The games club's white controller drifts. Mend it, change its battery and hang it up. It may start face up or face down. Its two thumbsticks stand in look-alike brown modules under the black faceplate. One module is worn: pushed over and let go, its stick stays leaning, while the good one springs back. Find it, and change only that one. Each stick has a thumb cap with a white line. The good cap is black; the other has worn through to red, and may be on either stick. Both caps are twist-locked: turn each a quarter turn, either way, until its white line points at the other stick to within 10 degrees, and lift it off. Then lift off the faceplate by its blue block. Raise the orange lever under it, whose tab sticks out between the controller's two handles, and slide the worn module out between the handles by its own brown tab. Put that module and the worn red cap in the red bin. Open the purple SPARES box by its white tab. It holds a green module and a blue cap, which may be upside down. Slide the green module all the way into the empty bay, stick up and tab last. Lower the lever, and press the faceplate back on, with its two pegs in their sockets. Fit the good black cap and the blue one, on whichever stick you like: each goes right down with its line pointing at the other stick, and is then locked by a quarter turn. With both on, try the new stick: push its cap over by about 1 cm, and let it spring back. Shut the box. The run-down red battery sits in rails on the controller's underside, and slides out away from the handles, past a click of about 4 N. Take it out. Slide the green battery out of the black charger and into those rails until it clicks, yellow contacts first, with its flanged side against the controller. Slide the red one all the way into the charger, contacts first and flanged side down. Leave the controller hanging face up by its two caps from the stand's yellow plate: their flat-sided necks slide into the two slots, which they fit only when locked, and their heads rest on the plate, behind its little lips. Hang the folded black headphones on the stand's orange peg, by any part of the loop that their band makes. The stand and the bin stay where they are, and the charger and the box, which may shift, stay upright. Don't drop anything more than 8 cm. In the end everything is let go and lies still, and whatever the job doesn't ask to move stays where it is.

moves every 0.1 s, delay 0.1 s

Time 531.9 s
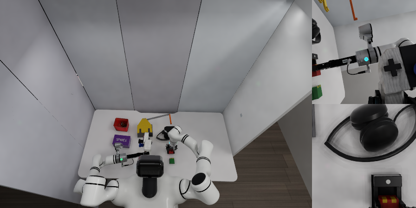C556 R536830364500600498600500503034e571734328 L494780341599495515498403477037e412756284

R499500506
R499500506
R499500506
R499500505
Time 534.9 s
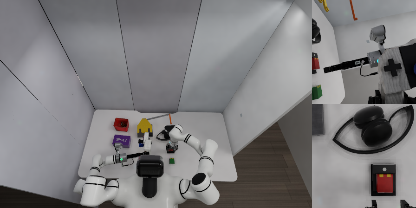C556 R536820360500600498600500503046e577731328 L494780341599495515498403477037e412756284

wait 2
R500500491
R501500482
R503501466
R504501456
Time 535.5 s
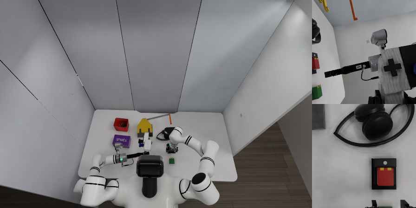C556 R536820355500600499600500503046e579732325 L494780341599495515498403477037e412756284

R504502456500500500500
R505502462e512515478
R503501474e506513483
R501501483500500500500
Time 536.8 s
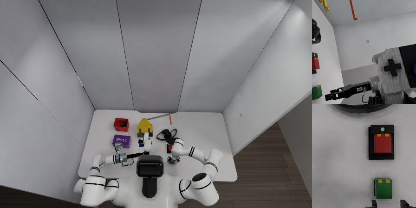C556 R538823339500600499600500502046e585739316 L494780341599495515498403477037e412756284

R498510511
R498510511
R498508509
R498506507
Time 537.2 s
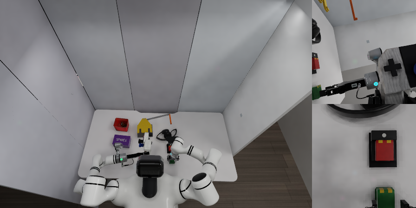C556 R537827343500600499600500502046e583739317 L494780341599495515498403477037e412756284

R499505504
R499505502
R499506501
R499506500
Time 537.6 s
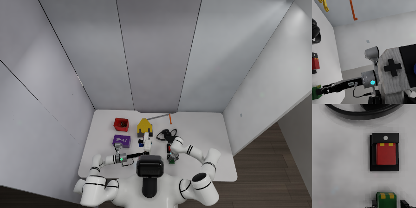C556 R537829345500600500600500502046e582740317 L494780341599495515498403477037e412756284

R500506500
R500505500
R500503500
hold
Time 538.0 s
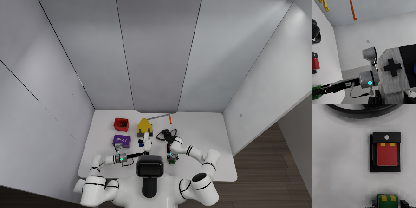C556 R537831345500600500600500502046e582740317 L494780341599495515498403477037e412756284

R500500500500500500494
R500500500500500500494
R500500500500500500488
R500500500500500500488
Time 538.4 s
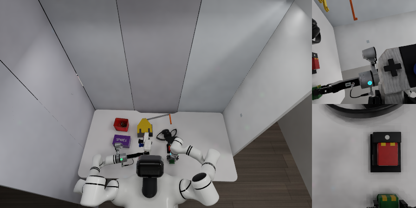C556 R537831345500600500600500502039e582740317 L494780341599495515498403477037e412756284

R500500500500500500488
R500500500500500500488
R500500500500500500494
R500500500500500500494
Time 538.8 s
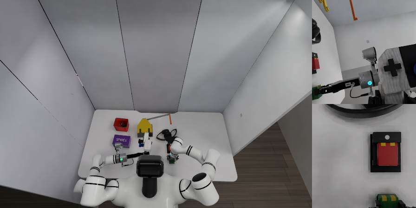C556 R537831345500600500600500502033e582740317 L494780341599495515498403477037e412756284

R500500500500500500494
R500500500500500500504
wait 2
R498486501501496502490
R496472502501491505490
R494467506503480511490
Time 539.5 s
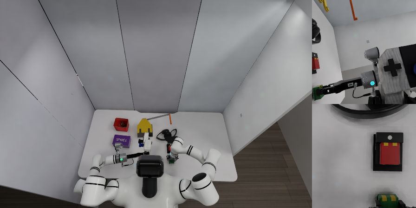C556 R536828344497600500600503507033e584739317 L494780341599495515498403477037e412756284

R492468508505471515490
R491470509508468517490
R490470509511467518490e529488480
R489470508514468518490e526492476
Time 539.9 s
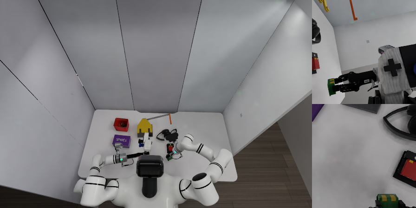C556 R531814347474596503583521552033e595732313 L494780341599495515498403477037e412756284

R488471506515468518490
R488470507518469518490
R489470510520472518490
R488471508522473518490
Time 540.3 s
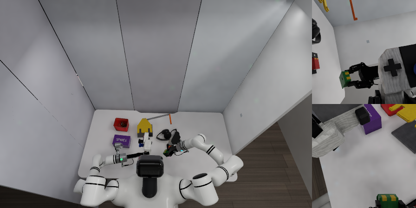C556 R525803350450586506545520587033e603729305 L494780341599495515498403477037e412756284

R487470508524474518490
R485470506525476518490
R484470505527478518490
R484470505529480517490e486523489
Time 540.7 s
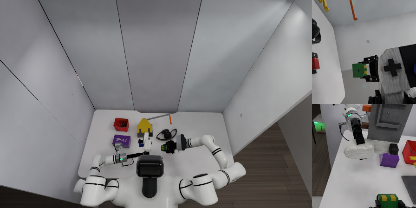C556 R519789354424565510498482598033e603733298 L494780341599495515498403477037e412756284

R484469506530481517490
R482469505532483517490
R482468506534485518490
R483468505535488517490
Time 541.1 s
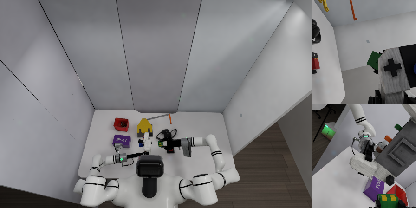C556 R514776358409539513482434573033e597742296 L494780341599495515498403477037e412756284

R482467506536490517490
R482467506536492517490
R482467506535495516490
R482475504525497512490
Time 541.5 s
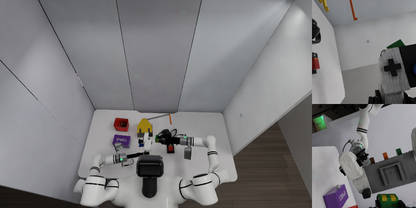C556 R508766360402514513491405531033e589747298 L494780341599495515498403477037e412756284

R482484503515499508490
R482491503507500504490e484507503
R482495502
R488497500
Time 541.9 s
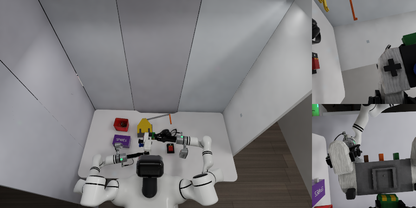C556 R502759362401499513502400505033e582751300 L494780341599495515498403477037e412756284

R496498500
hold
hold
R497499500
R495500499
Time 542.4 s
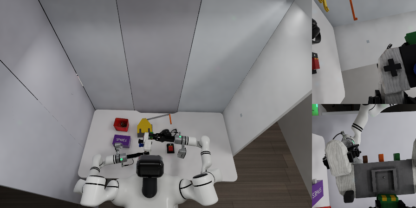C556 R499758362401498513502400504033e580752300 L494780341599495515498403477037e412756284

R495500498
R496500498
R497500497
R498500496
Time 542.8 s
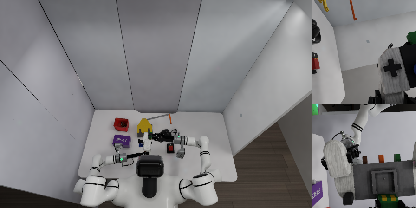C556 R497758362401498513502400504033e579752300 L494780341599495515498403477037e412756284

R499501494
R499501493
R499502495
R499503496
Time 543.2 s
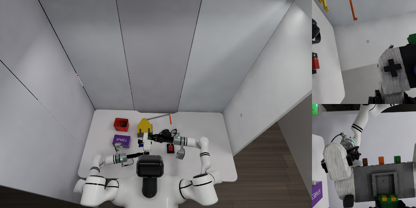C556 R497758361401498514502400504033e579753298 L494780341599495515498403477037e412756284

R499503496e504498501
R499504496e505498501
R500503495501498499490
R500502493503497499490
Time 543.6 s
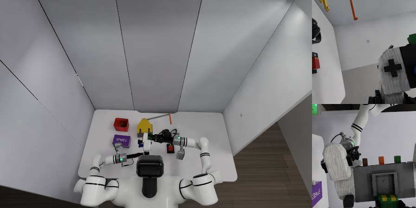C556 R497758360401498514503400504033e580752297 L494780341599495515499403477037e412756284

R500499493505498499490
R500498493505498500490
R500499494503498500490
R500500495
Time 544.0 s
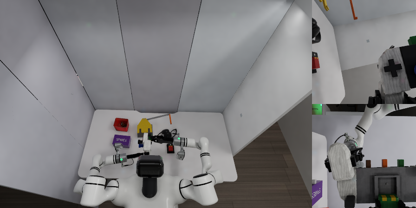C556 R497759359401499512501400498033e581752297 L494780341599495515499403477037e412756284

R499499496
R499499496
R499499495
R499500495
R499500496
R500500496
R500500496
R499500496
R499500497
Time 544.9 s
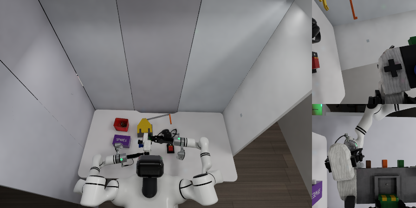C556 R497759359401498512501400498033e581752298 L495780341599495515498403477037e412756284

R499500497
R499500497
R500500497
R500500498
R499500498
R499500498
R500500498
R500500498
R499500498
R499500498
R499500495
R499500491500498500490
R498500489
R497500487500498499490 L500500502
R497501485 L499500503
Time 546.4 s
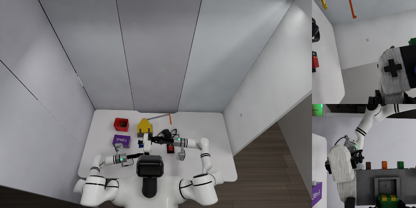C556 R497758356401499511501400497033e581752296 L495780340599495514498403477037e412756284

R498501488500498500490
R500501495 L500501497
R500501496500500499490 L501501497
R499502495 L500502498
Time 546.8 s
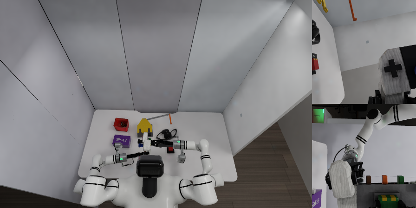C556 R496758351400499507501400497033e581753294 L494780341599494516498403477037e412756284

R498502493 L500502500
R498502494
R498501496 L500501502
R498501499 L500501503
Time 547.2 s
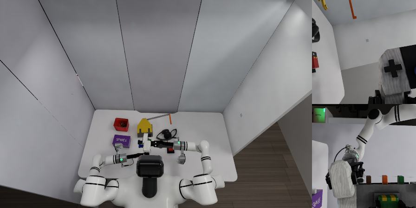C556 R496758350400500508500400496033e582753292 L495780340599495514498403477037e412756284

R498501502 L500501503
R498501501500498500514e503497507 L500501502
R499500500500499500514e504497504
R501500503500501499509
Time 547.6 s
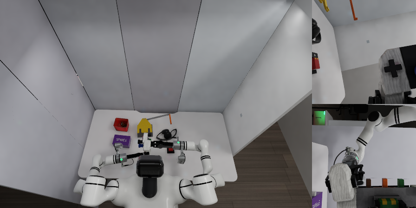C556 R495759349400500505500400497040e582753293 L494781341599495516499403477037e412756284

R502500509 L501498498
R502501508 L501499498
R502501508
R502501505
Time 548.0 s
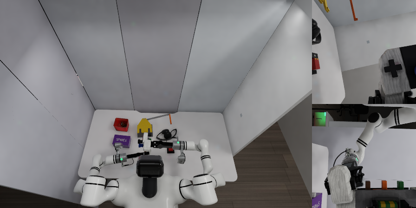C556 R495758349400500505500400496046e583752293 L495780341599495516499403477037e412756284

R509501504
R517500503
R522500505
R523499507
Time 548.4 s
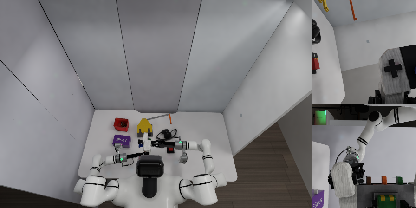C556 R500759350400501506499400497046e584751294 L495780341599495515498403477037e412756284

R517498507
R511498505
R505499502
hold
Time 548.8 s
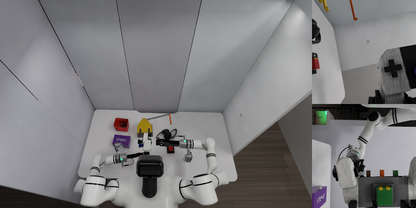C556 R506759352400501507499400497046e587749296 L495780341599495515499403477037e412756284

hold
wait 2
R503503501492500498500 L497503502500499505490
R507507502484500495500 L494507505500498509490
R512513502473502491500 L488513510501496515490
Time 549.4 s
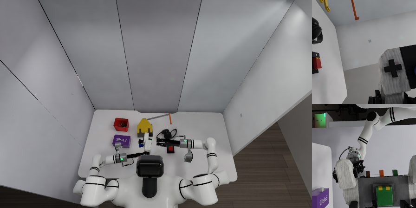C556 R507760352400503506497400506046e589748296 L494781342599499516503403477037e411755282

R516516502464503488500 L485518512500495521490
R520520503462506486500 L482519514501495523490
R520519503463507485500 L481520514501496523490
R520519502464509486500 L481520515501496523490
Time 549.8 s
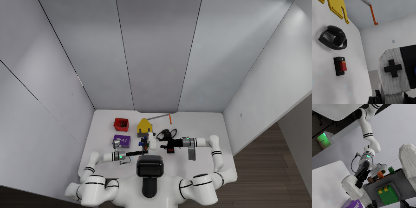C556 R513766353403522506485420558046e596742297 L490788346594526521531407479037e403751279

R519519503464511486500e513485504 L481519515502496524490
R519519503464514485500e511485503 L481517516502497524490
R518518503466515485500 L481516517502498524490
R520519502467517486500 L481515519502498523490
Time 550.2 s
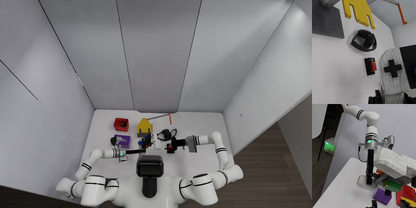C556 R521774354410544504489468594046e602735299 L483796350579556524560422483037e394743283

R520518503468519486500 L482514519503499523490e496488531
R520518503469521485500 L483513520503499523490e504493534
R519518504471522485500 L486513518502500523490
R520518503472524485500 L487512519502501522490
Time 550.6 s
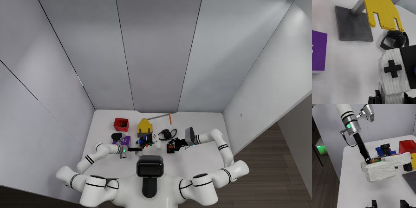C556 R529782354422562503518518597046e606726301 L475804356555580525583447486037e393738296

R520517503473525485500 L488511519501501522490
R520517504475527485500 L488512519500500522490
R519517504477528484500e500488511 L489511520500500522490
R519517504478529484500e498490511 L491510518500500519490e536500533
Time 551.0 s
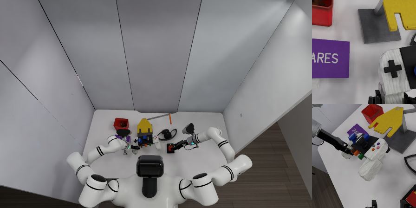C556 R536789355436577501555545571046e609719304 L469810360529593523595473487037e400736311

R518517502480530485500 L493508516500501517490e535501526
R517515503484528486500 L497506511500500511490
R516513504486526487500 L501502509501500506490
R510509503491518491500 L501501507
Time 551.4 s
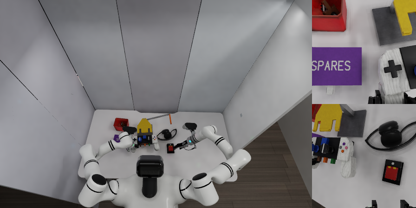C556 R545797356456590500589543516046e607714310 L464815365505598521599498487037e414736323

R506506502496510495500 L501499506
R503503500498505498500 L501498505
L501499505
L501499505
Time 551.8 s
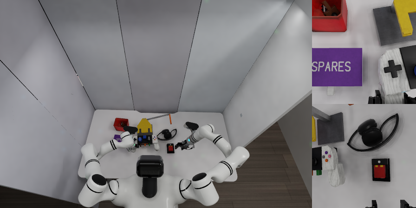C556 R547799357462593499593538500046e606713312 L464815365503598521599500487037e415735323

L501499505
L500499503
L500499502
hold
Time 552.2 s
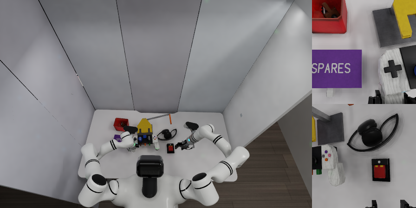C556 R547799356462593499593538500046e606713312 L465815366503597522599500487037e416735324

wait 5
L500501506501500500490
L500502512502500501490
L499501517
L501500518
L500500518
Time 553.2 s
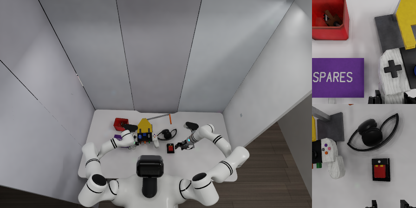C556 R547799356462593499593538500046e606713312 L464816372502597524599501487037e417735325

L500500516
L501500513
L502500511
L502500511
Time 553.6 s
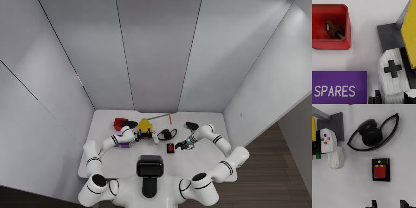C556 R547799356462593499593538500046e606713312 L463816378502597524599501488037e419733327

L501500511
L500500511
L500500509
L501500507
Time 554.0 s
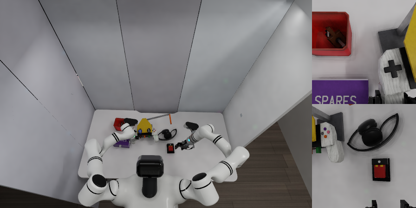C556 R547799356462593499593538500046e606713312 L463816382502597524599501487037e421732329

L502501505
L502501505
L502501504
L502503502
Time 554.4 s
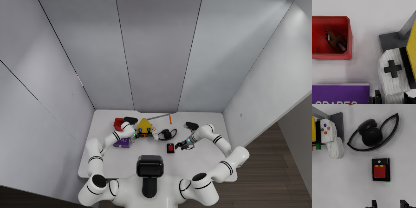C556 R547799356462593499593538500046e606713312 L463816385502597524599501488037e422731330

L501505500
L501504499
L500502499
L499502498
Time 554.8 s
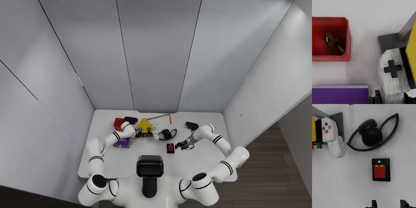C556 R547799356462593499593538500046e606713312 L464817386503597524599500487037e423731330

L499502498e501504497
L499502498
L500502498
L500502498
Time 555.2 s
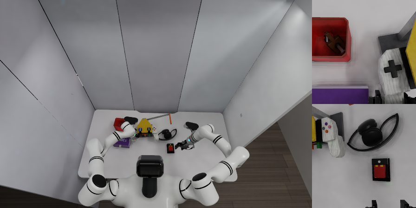C556 R547799356462593499593538500046e606713312 L464817386503597525599500487037e423732329

L499502498
L499501498
L499501498
L499501498
L499501498
L499501498
L499501498500500500514
L499501498500500500514
L499501499499500500512
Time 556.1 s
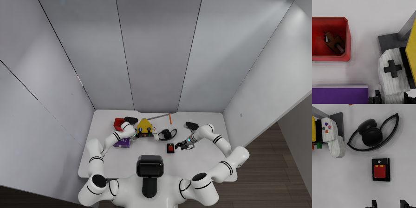C556 R547799356462593499593538500046e606713312 L463817386503597524599500487043e423732329

L502499502
L501498503
L501499502
hold
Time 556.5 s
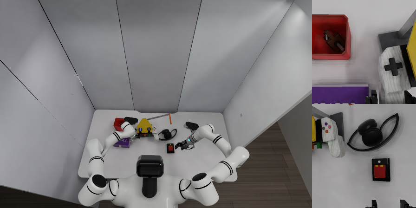C556 R547799356462593499593538500046e606713312 L464817385503597524599500487050e423732329

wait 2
L499491498
L499482495
L498477494
L496477493
L491477487
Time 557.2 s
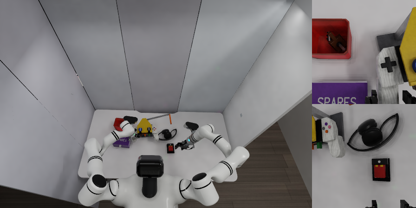C556 R547799356462593499593538500046e606713312 L463810384503597524599500487050e420730329

L487477481
L485485483
L488490489
L494496494
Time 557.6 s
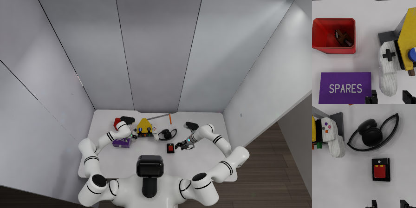C556 R547799356462593499593538500046e606713312 L460802378503597524599500487050e415728328

L498499498
hold
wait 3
R498504508499506497500 L495500492498499496500
R496508515498512495500 L491499485496498492500
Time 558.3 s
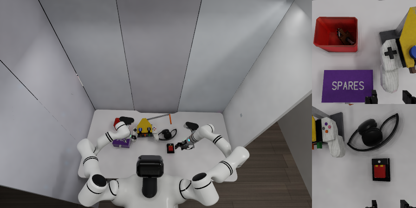C556 R547799357463593500593537498046e605713313 L459801376504597523599499487050e412728327

R491514529499521492488 L481499472490496486500
R489519539498529489488 L477498461486495481500
R484520544500530489484 L473499462486494482496
R483520543501531490490 L478499467488495485500
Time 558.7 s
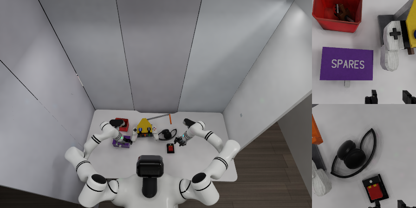C556 R546805367475597506591525467035e599714321 L454800366522597512597479491050e401729318

R484518536502526492488 L485500478491496490500
R485516531502523493493 L490501485494497494500
R489512520501515495494e467513511 L496500494497499497500
R491507511501508497500e479510505 L498500498
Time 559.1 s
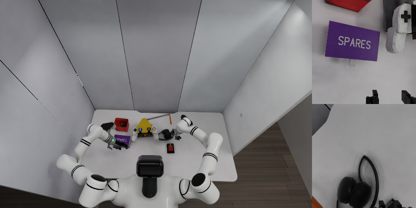C556 R542813385494599515569515430019e581718332 L447799356537593500593463500047e393729309

R496505503500504499500 Le502504499
R498502500 Le502504498
L501502499
hold
